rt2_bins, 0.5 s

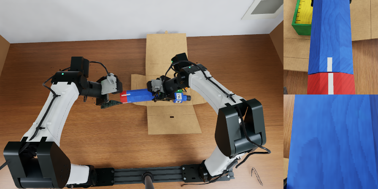R 341 -41 110, -4 71 -70, 100 8 2, 53. L 322 110 173, 8 -73 -68, -100 -6 -6, 77. Camera 68 20 797, 37 -1 -93, -4 -100 -1

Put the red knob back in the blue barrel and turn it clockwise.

0 127 129 128 128 128 129 224 127 126 128 129 127 127 57
